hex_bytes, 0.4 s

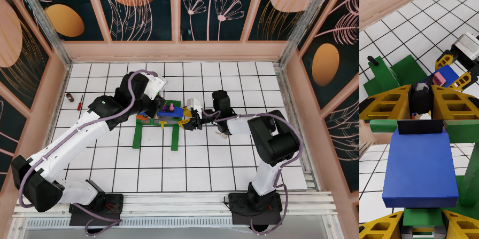R 9 836 479, -97 23 4, 5 1 100, 34. L -65 685 472, 48 64 60, 77 1 -63, 16. Camera 967, 1 87 49, 100 -1 0

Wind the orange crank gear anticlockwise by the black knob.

81B8007F8800800800FFF800800800800800800FFF
